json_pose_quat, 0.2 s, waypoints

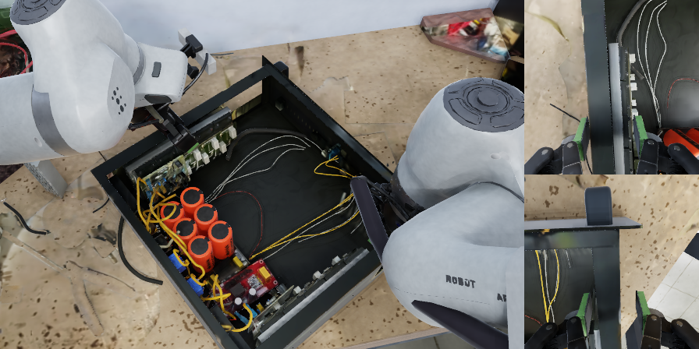R 411 -202 104, -1 -1 -100, -88 -48 1, 54. L 670 77 108, 12 -29 -95, -89 -46 3, 53. Camera 204 30 771, 48 -9 -87, -19 -98 0
{"right": {"position": [0.411, -0.202, 0.104], "rotation": [0.006, 0.859, -0.512, -0.002], "gripper": 0.054}, "left": {"position": [0.670, 0.077, 0.108], "rotation": [0.096, 0.843, -0.513, 0.130], "gripper": 0.053}}

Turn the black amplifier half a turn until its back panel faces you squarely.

{"right": {"position": [0.415, -0.201, 0.107], "rotation": [0.000, 0.859, -0.512, 0.000]}, "left": {"position": [0.680, 0.074, 0.111], "rotation": [0.091, 0.843, -0.511, 0.140], "gripper": 0.054}}
